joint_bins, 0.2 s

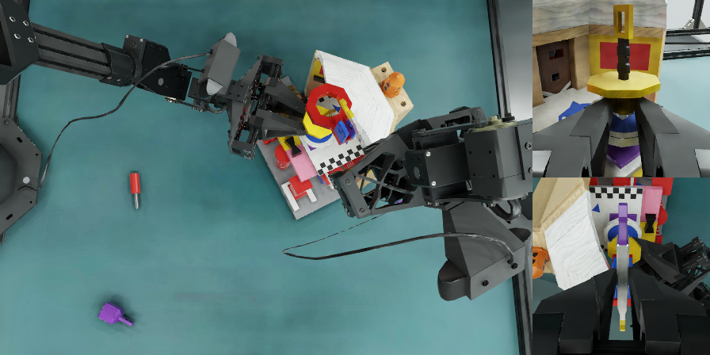R joints 14 -6 -1 -16 92 -106, -29 -126 281, 22 10 -97, -46 89 -1, 8. L joints 22 28 29 42 -67 -22, 65 -64 134, -30 -95 4, -95 30 4, 13. Camera -158 14 784, 21 -3 -98, 0 -100 3

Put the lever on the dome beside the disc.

128 128 128 128 128 128 0 128 128 128 128 128 128 0
